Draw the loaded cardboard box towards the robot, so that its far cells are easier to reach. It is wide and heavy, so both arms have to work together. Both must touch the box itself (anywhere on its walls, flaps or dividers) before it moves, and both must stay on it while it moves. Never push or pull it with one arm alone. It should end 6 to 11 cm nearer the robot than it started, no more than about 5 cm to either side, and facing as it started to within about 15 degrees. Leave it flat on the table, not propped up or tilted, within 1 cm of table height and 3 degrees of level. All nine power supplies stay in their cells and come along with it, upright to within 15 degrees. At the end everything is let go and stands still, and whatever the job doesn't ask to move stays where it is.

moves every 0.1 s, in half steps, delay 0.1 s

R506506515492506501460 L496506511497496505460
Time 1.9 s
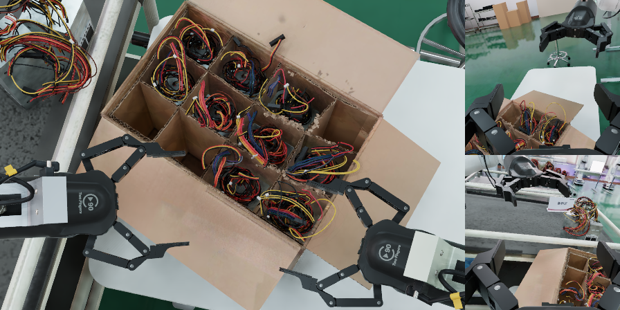C573 R508694288406510533531485594100e601698206 L487692295599511508505519402099e374696241

R511512531486514500460 L491512520493492509460
R517526546478518500460 L485520531490490514460
R523534555470518501466 L480526538486488516466
R524536561467518499478 L479526544486486516478
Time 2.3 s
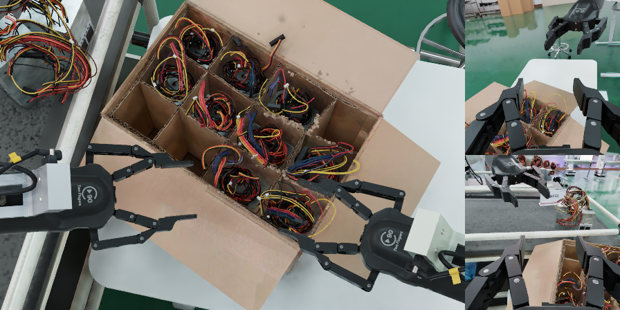C573 R511697295409514540540498591052e602696205 L485695299598519511509512401052e373693241

R524534559469518499489 L480526542486486516489
R523536555469518497500 L482528537487488518500e492458511
R523540553469518497500 L482530537487488518500e494458515
R520538551471518495500 L478526542488486516500
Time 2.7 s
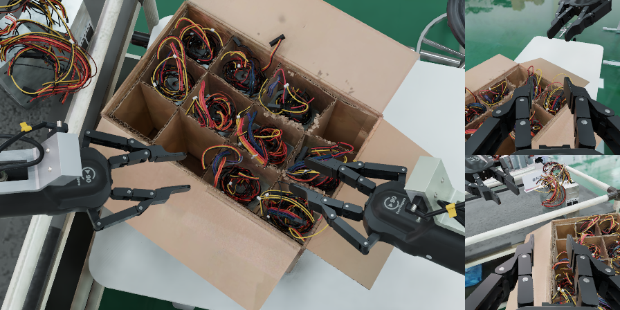C573 R515704307415525547552520583036e603692209 L482702307593532517517502402036e372687244

R518538548468518493500e504466526 L480528542488488516500
R515534542470518493500 L482532537486488516500
R516534540470518493500 L487530532486488516500
R514536536472518490500 L487530532489488518500
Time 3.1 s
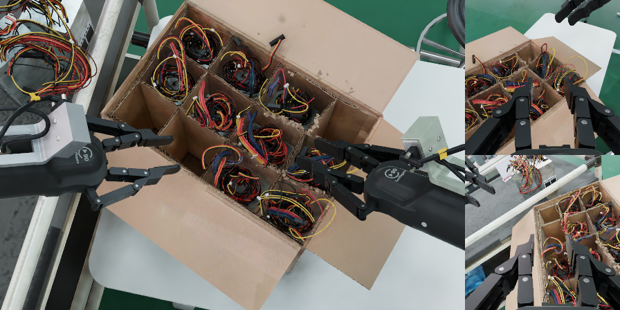C573 R520713317424541551565539565036e603685216 L477710315586547522528493404036e373680248

R514532534472518488500 L487532530489488518500
R513532532472518488500 L488532528488488516500e509468521
R511532531474518488500 L490534528488488516500e511468520
R510534527474520488500 L487530532488486516500
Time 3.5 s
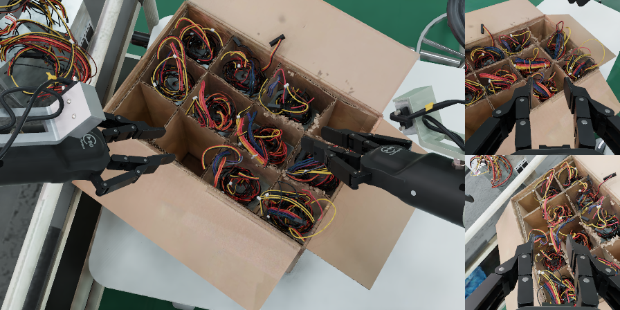C573 R522719323434555551575546548036e601678223 L474717320578558524537488408036e375676252

R510530527475522486500 L489530532491486518500
R512530526477522485500 L490534528491486518500
R510528525479522485500 L492534526491488518500
R512530522479526485500 L492536524489488518500
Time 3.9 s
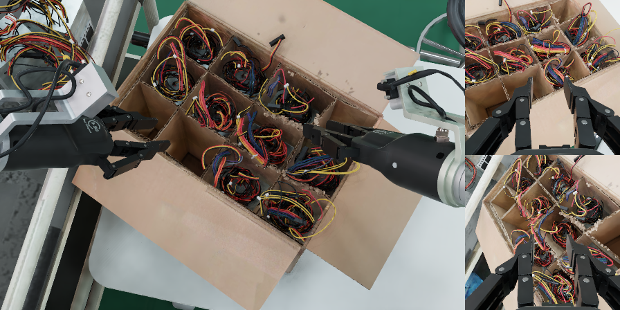C573 R525725329448570549585546525036e596671233 L471724327567569527549485414036e379671257

R510528523481528485500 L492534524488486516500
R510530523485528484500 L494534523490486516500e528468524
R510530525487528484500 L492536524491486518500e530466526
R510532525489528483500 L492530526490486516500
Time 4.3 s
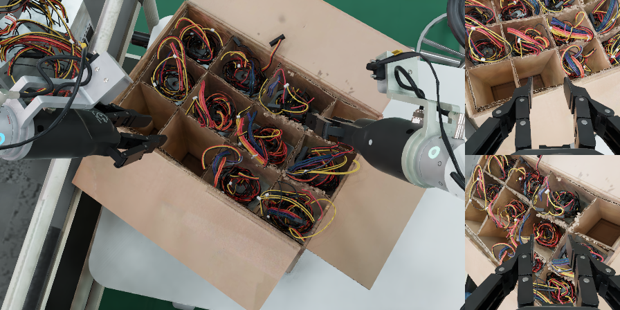C573 R527731334466581549592540499036e588664243 L468733331555579527561484422036e385666262

R510532525490530485500 L496530525490486516500
R510532525494532489500e453474534 L495532519488486516500
R510528525496530490500e460478527 L498526514488490516500
R507518517499518492500 L502518510492494511500e538470520
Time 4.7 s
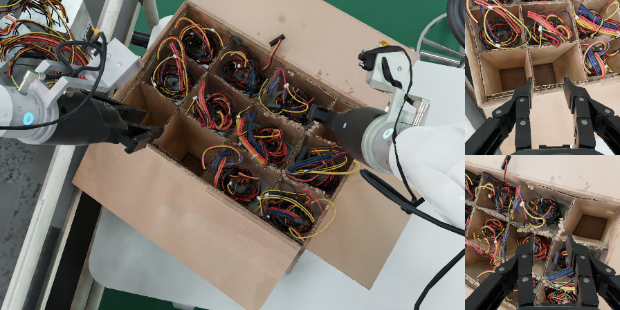C573 R530739339486586549591531471036e577659251 L466740336541588525572486432036e394661269

R504514514497514494500 L503514508493494509500e530472513
R508518511495516497500 L500508510495492507500
R506514511496514499500 L502508510495494507500
R506514509495512497500e474484512 L499510506495496507500
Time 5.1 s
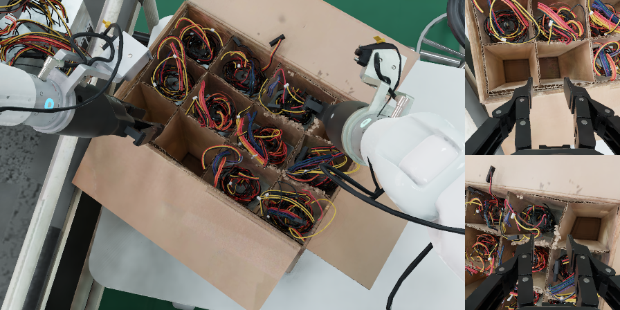C573 R530741342492587548588529462036e571658255 L466742338536590523575487436036e401657272

R507512507495510497500e477482510 L501508504497498505500
R499508506492512499500 L501508504495496507500
R503510508488516500500 L497512505491492509500e549472513
R499510504488514500500 L503508504493492509500e548470511
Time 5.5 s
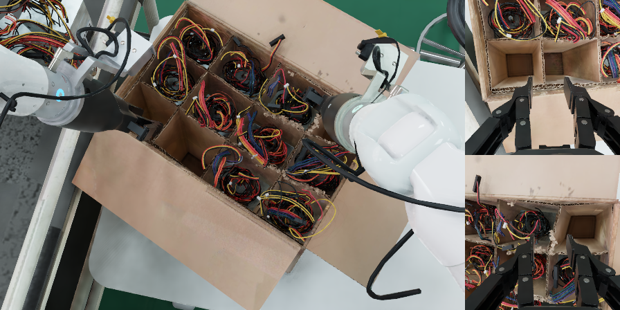C573 R532744343498590544584525452036e565655257 L464745338531593520578487439036e406655274

R496504501494506499500 L507498505
L507496503
hold
hold
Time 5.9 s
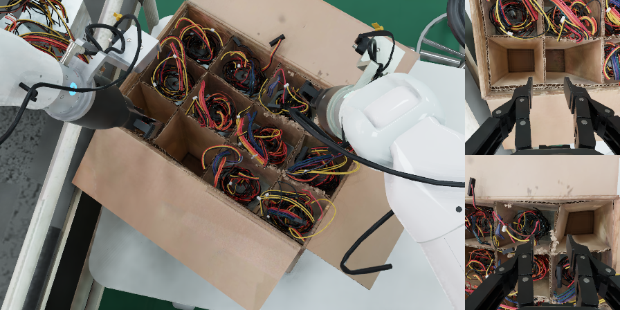C573 R531745344500591541582523448036e559654260 L465745339527594519580489441036e412653275

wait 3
R503522506 L506522509
R506542511 L511544517500502500500
R506560513 L512566514
R505560517498502500500 L514570512500502498500
R504546514 L511554506
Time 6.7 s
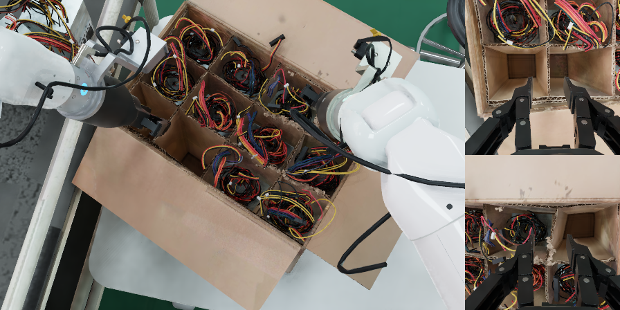C573 R532753346500592540582523447036e558659260 L467754342528594520579489440036e414657276

R502536512 L507544505
R502536512 L509540507
R502536510 L509540505502500500500
R501528508 L509532505
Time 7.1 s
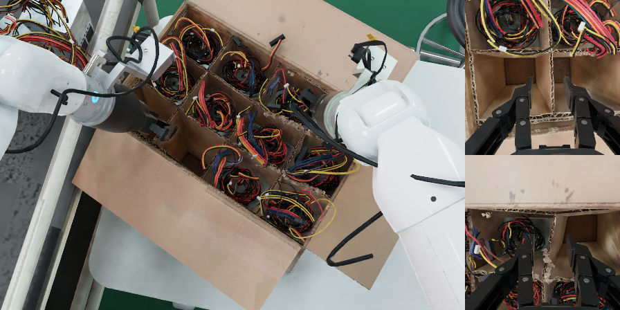C573 R533761348500592539582523447036e555663261 L469763344529594520579488440036e416663277

R501520508 L502526502
R503518506 L500522502
R503516506 L502518502
R501516504 L502518502
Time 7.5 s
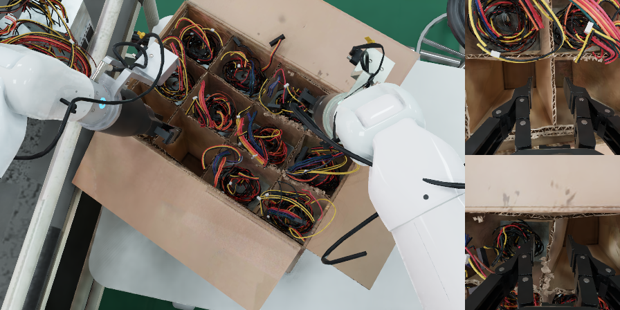C573 R533765349500592539582523447036e554666262 L470767345529593521579489440036e416666277

R501514504 L502518502
R501514504 L502518502
R499512504 L502514502
R498508502500500502464 L502508500500502500464
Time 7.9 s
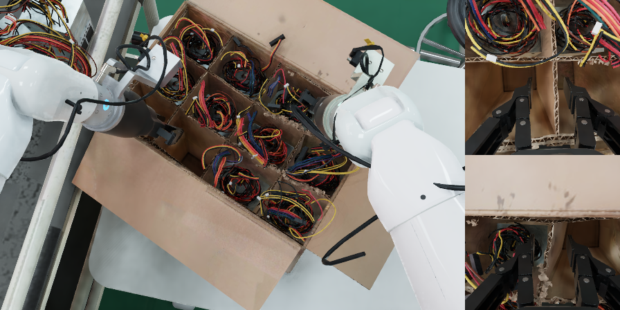C573 R534767350500592540582523447036e554667262 L471770345529593521579489440036e417667278

R498504500498500500464 L500502500500502500464
R500502500500502500477 L500500500500500500477
R500502500500502500485 L496500503500498500493
R500502500500500500485 L496500503502498500493
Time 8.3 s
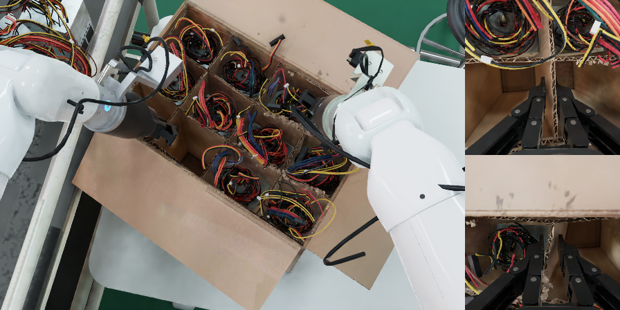C573 R533768350500592540581523446016e554667262 L471771345529593520579488439008e418668278

R500502500500498500485 L496500503502500500493
L496500503
hold
hold
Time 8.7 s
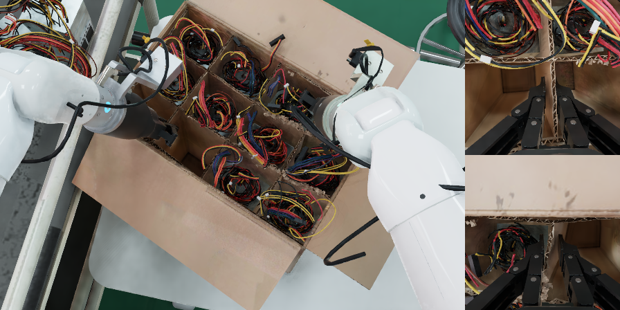C573 R533768350500592540581523447016e554667262 L471771345529593521578489439008e417668277

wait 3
R500502498 L498500498
R499502496 L497500496
R498500490 L497500492
R498500486 L496500486
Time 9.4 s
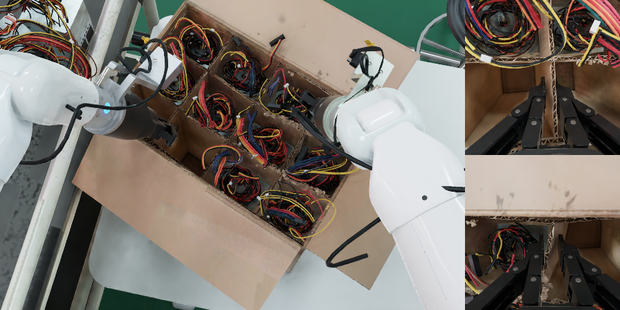C573 R533768350500591540581524447016e555667261 L471771345530593521579489439007e416668277

R497500480 L495500481496500501493
R496500476496500501490 L494500477
R496502474 L494500473
R496500472 L493500471
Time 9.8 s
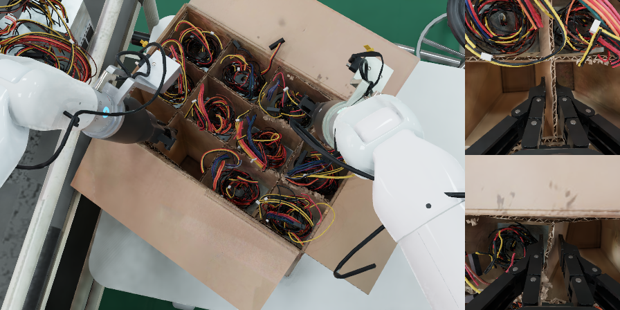C573 R533768348500591540581524447016e558667260 L470771343529593521579489440007e413668277

R498500472 L496500472
R500502472 L496500472496500503493
R500502472496500501490 L498500472
R500502472 L497500470
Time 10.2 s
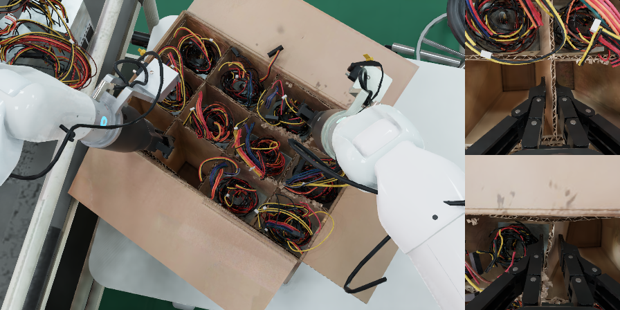C573 R532768344499592540581524447016e561667259 L470771340529593521579489440007e409668275

R499502470 L497500468
R500502472496500501490 L497500470
R502502471 L499500470
R502502471 L499500470496500501494
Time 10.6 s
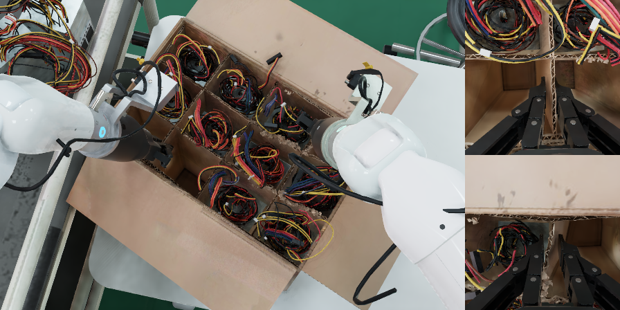C573 R531768341498592540581525447016e564666258 L469770336528594521579490440007e406667274

R501502469494500501490 L499500470
R502502471 L499500470
R501502469e509512494 L499502468494502501494
R501502469e509516494 L499502468
